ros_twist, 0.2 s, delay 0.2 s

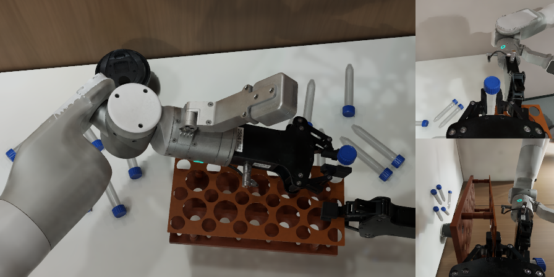R 437 -141 222, 24 97 0, -1 0 100, 4. L 483 -149 270, -17 -95 -27, -98 18 0, 13. Camera 208 35 970, 42 -4 -91, -10 -100 0

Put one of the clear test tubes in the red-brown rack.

right_twist: {linear: {x: 0.000, y: -0.001, z: -0.002}, angular: {x: 0.00, y: 0.00, z: 0.00}}
right_gripper: {position: 0.000}
left_twist: {linear: {x: -0.001, y: 0.002, z: -0.025}, angular: {x: 0.00, y: 0.00, z: 0.00}}
left_gripper: {position: 0.000}
